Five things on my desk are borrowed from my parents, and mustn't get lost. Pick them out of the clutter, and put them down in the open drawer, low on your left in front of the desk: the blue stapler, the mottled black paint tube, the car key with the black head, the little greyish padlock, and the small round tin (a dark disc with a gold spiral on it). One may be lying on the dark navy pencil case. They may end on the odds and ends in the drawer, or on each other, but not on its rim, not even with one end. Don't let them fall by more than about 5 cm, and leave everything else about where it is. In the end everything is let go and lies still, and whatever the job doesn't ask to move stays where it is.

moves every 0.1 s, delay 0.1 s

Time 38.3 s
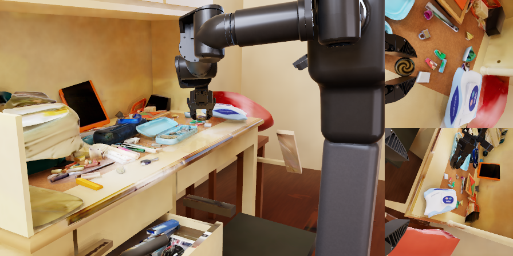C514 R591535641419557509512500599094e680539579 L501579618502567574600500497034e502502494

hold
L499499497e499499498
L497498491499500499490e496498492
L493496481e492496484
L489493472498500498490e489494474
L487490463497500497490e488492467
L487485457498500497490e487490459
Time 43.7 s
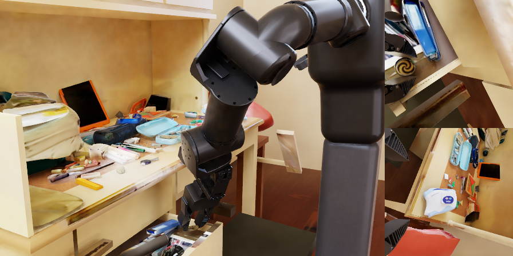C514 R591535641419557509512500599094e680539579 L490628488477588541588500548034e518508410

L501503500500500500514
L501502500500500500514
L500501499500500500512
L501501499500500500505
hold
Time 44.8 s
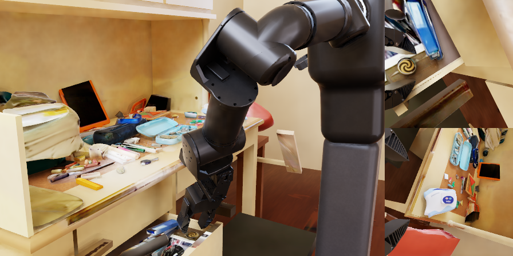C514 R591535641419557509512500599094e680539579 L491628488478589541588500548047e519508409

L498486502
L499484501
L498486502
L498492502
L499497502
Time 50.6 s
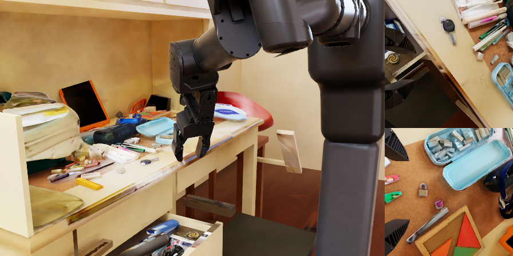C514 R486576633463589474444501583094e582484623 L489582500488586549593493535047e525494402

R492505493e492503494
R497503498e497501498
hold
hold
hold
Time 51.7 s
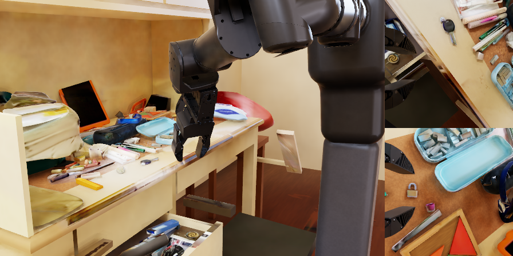C514 R482582630462589474443500582055e577488620 L489582500488586549593493535047e525494402

R497512498
R498511497
R498509498
R498507499
R498505499
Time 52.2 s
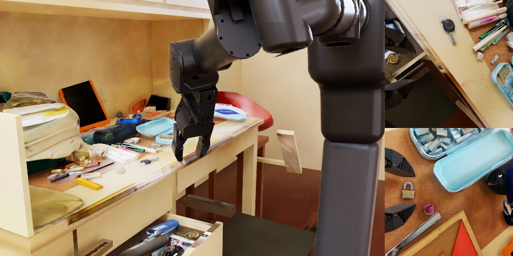C514 R481587629462589475444500583048e575492618 L489582500488586549593493535047e525494402

R498503499
R499502499
R500501499500499500460
R500501499500499500460
R501501500500500499461
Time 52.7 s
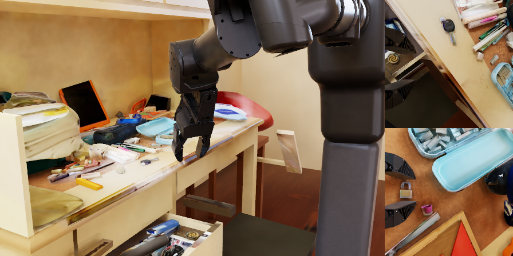C514 R480588629462589474443500582035e574494617 L489582500488586549593493535047e525494402

R502502500500500499470
R502503500500500499470
R502503500500500499470
R503497500
R503491501
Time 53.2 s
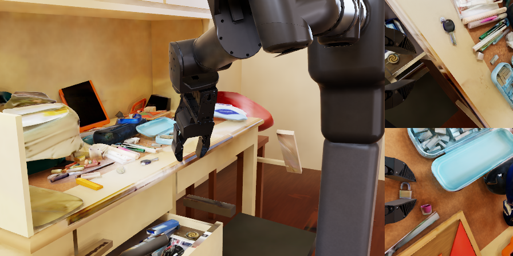C514 R480588629463589474443500582030e574493617 L489582500488586549593493535047e525494402

R502486502
R499481503
R499480502
R499481502
R499481501
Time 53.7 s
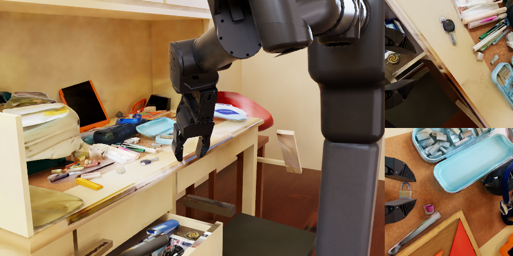C514 R482582629464590474443500582030e576489619 L489582500488586549593493535047e525494402

R499481501
R499487501
R498493501
R498496500
R498496500
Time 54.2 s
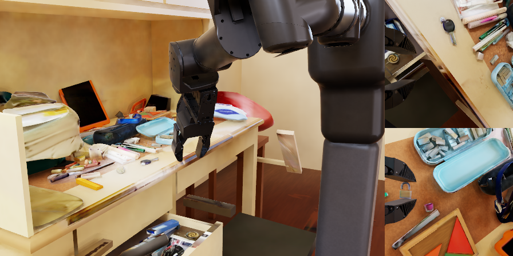C514 R482578630464590474443500582030e577486620 L489582500488586549593493535047e525494402

R498496500
R498496500
R498496500
R499497500
hold
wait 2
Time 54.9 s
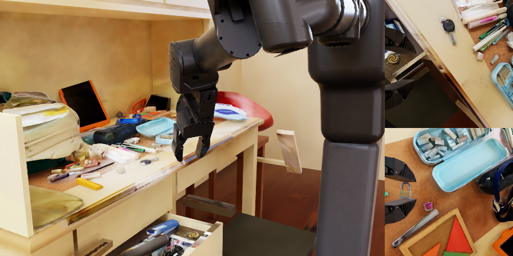C514 R482577630463589474443500582030e577485620 L489582500488586549593493535047e525494402

hold
R497499494499500501490e500499500
R491498476499499503490e498495498
R484495452498498505490e495488495
R484493429497497505490e492483491
R491494417498497504490e491479489
R503497413498498502490e491477487
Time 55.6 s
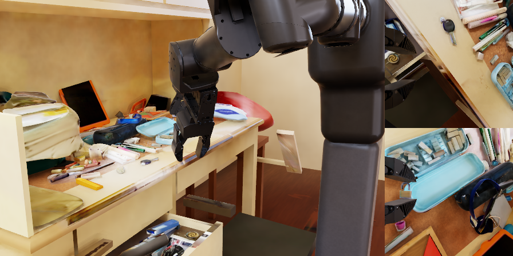C514 R475575608457585471443499582030e575480617 L489582500488586549593493535047e525494402

R516501416499499499490e492476486
R528505426501500497490e493476486
R537508438503500495490e495478486
R540509454504500494490e496481488
R535508469504501495490e498485490
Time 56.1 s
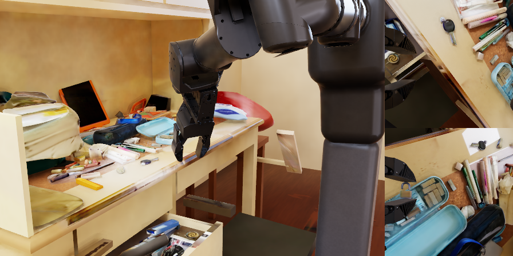C514 R486576571459587472444501583030e572469611 L489582500488586549593493535047e525494402

R523505484503501497490e499490494
R510503494e500496498
hold
hold
hold
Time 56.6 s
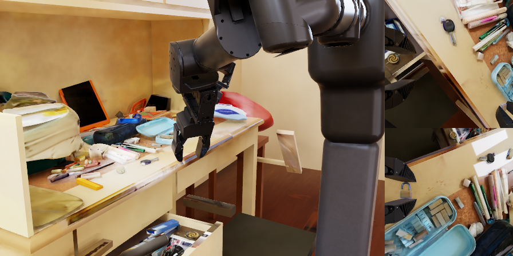C514 R493578565462589475445500583030e571466609 L489582500488586549593493535047e525494402

hold
R500506500
R500510500
R501514501
R500514501e499516506
R500514501e499517507
R500512499
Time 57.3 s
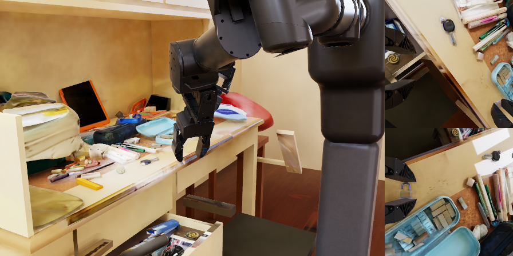C514 R493583565462589475445500583030e570469610 L489582500488586549593493535047e525494402

R500508500
R499507500
R499508500
R500508500e501512505
R501506501e502511506
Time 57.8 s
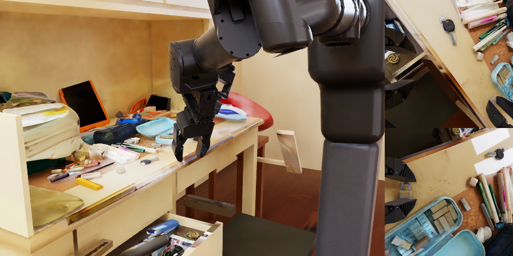C514 R493587565462589475445500583030e570473610 L489582500488586549593493535047e525494402

R500503500499500500516
R500501500500500500516
R500500500500500500514
R500500500500500500506
hold
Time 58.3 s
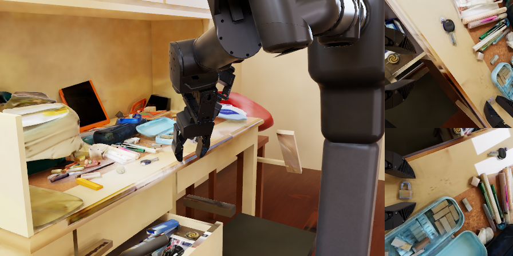C514 R493588565462589475445500583044e570476612 L489582500488586549593493535047e525494402

hold
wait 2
R500494500
R500488500
R499487500
R499487500
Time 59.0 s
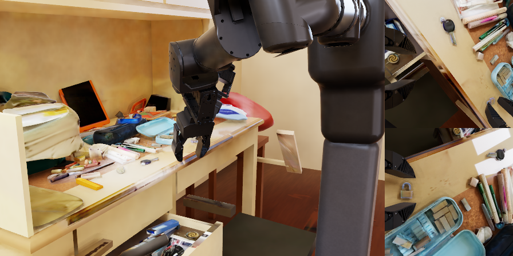C514 R494585565463589475445500583044e571474612 L489582500488586549593493535047e525494402

R500486500
R498486500e505496505
R499492500e504500504
R499497499
hold
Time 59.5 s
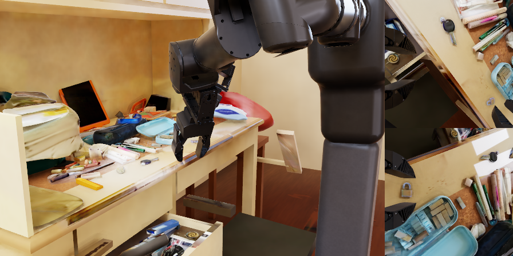C514 R493580565462589475444500583044e573472613 L489582500488586549593493535047e525494402

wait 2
R501499504e503500503
R502494513499499501500e509498509
R504487526499498501500e518495516
R507480540500498501500e528492522
R512475549500497502500e537492527
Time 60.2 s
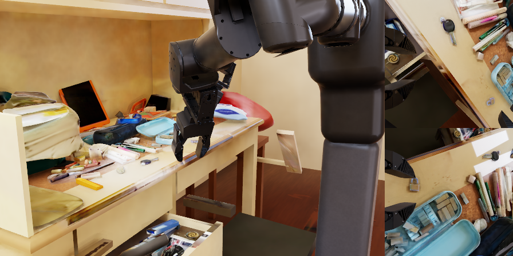C514 R495577572463589473443500582044e579471618 L489582500488586549593493535047e525494402

R518471556499497502500e546492529
R525470562500497502500e554494529
R532470565e559498527
R539471565501499500500e563503523
R543473563e565508518
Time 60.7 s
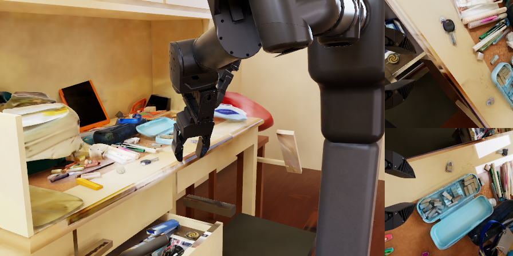C514 R509563603463588472438499578044e604470631 L489582500488586549593493535047e525494402

R545476557500501500500e564512512
R547480552500503500500e562516507
R547484545500504500500e558519502
R544487538500504500500e551521499
R539491530500504500500e543521496
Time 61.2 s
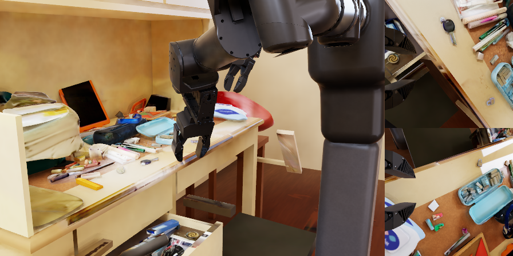C514 R533554631463589474441499580044e635477636 L489582500488586549593493535047e525494402

R532493522499504500500e534519495
R524495514499503500500e524515495
R513497508e513509497
R504498502e504503499
hold
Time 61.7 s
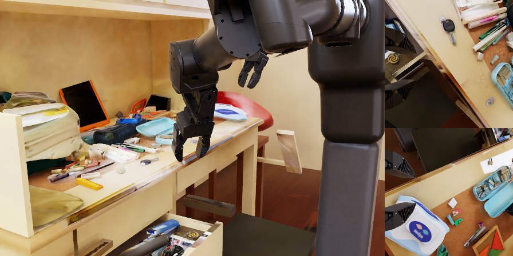C514 R546552640462589475445500583044e649484634 L489582500488586549593493535047e525494402

hold
hold
hold
L499500505e495500504
L496499518e485501512
L492498535501500501500e473502522
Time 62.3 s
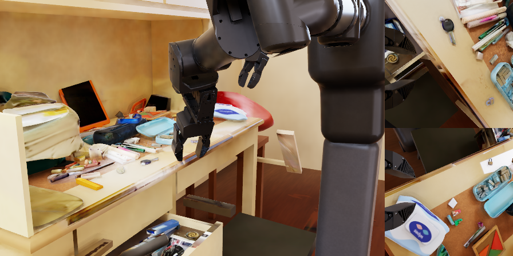C514 R546552639462589475445500583044e649485634 L489582502488587549593493535047e523495404

L489495552503499503500e464503533
L491494563503498503500e460504544
L496496570501498502500e458504555
L501495574500498502500e460504563
L507494573500497502500e467503566
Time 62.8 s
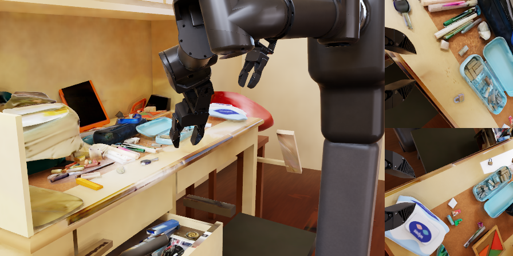C514 R546552639462589475445500583044e649485634 L486580531483585550592495538047e505496425

L513495568499497502500e475502566
L517497559497497501500e482501563
L518498547496497501500e489500555
L515497535497498501500e495500542
L509498521e498500525
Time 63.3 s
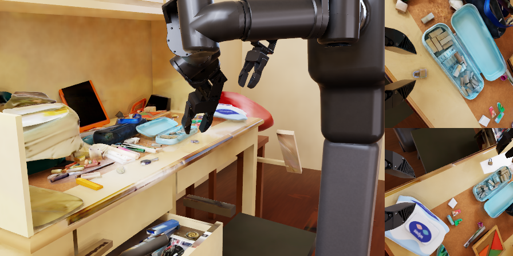C514 R546552639462589475445500583044e649485634 L494579561479586546590499544047e495497454

L502499508e499500509
L499499501
hold
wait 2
L498505502
L497509504
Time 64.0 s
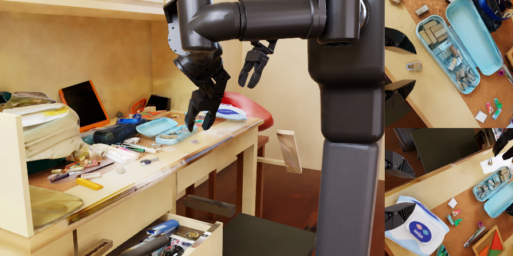C514 R546552639462589475445500583044e649485634 L496578565478586545590500544047e494497460

L497513505
L498513505
L498513505
L497513505
L497511504
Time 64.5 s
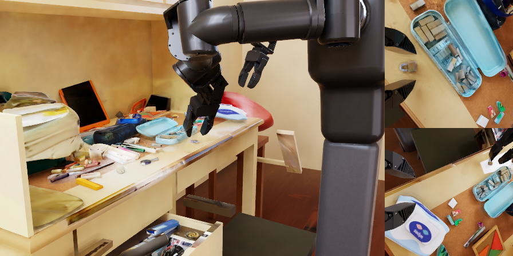C514 R546552639462589475445500583044e649485634 L494584568478586545590500544047e495500463

L498510503
L499508503
L499507502
L499504502
L499504501
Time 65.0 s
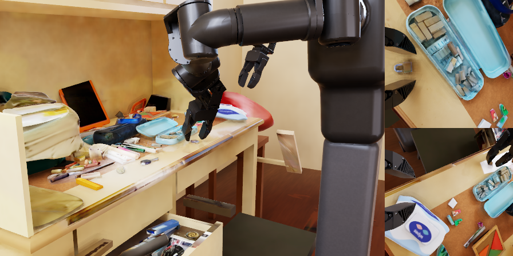C514 R546552639462589475445500583044e649485634 L493587569478587545590500544047e495501465

L500502501500500500460
L501502500500500500460
L501501500500500500463
L501501500499500500481
L501501500499500500481
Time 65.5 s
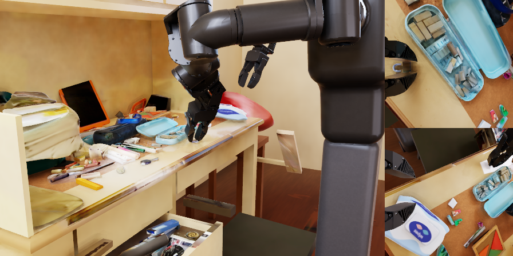C514 R546552639462589475445500583044e649485634 L493588569478586545590500544020e495502465

L501501500500500500481
L501495498
L501489497
L499490499
L499487501
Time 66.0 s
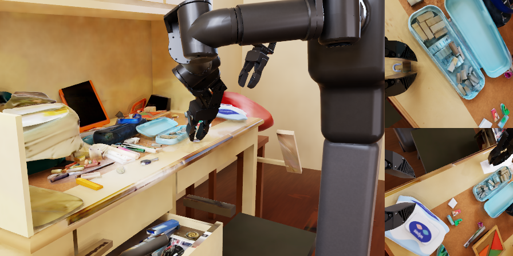C514 R546552639462589475445500583044e649485634 L494586569478587545590500544020e495501465

L500486498
L499487500
L499487500
L500485499
L499488500
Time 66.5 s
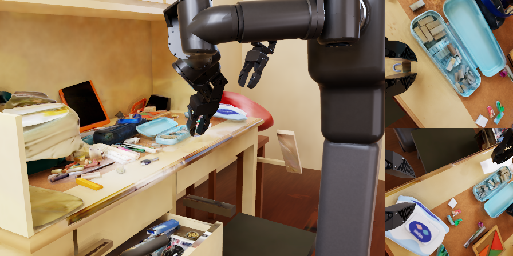C514 R546552639462589475445500583044e649485634 L494581568478587544590500544020e494499463

L498494501
L499497501
L499498501
L499498501
L498497501
L499498501
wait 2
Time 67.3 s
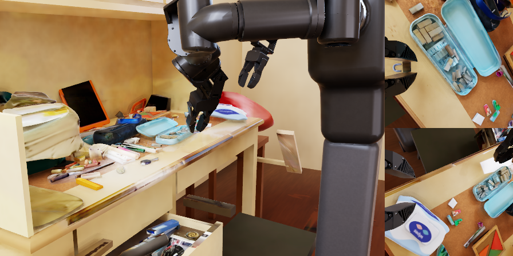C514 R546552639462589475445500583044e649485634 L494579568478587545590500544020e494497462

hold
L498500493e500499495
L493502476499500502490e500496480
L489505453497500503490e503494461
L493507435497499502490e507493445
L500506427498499502490e514492435
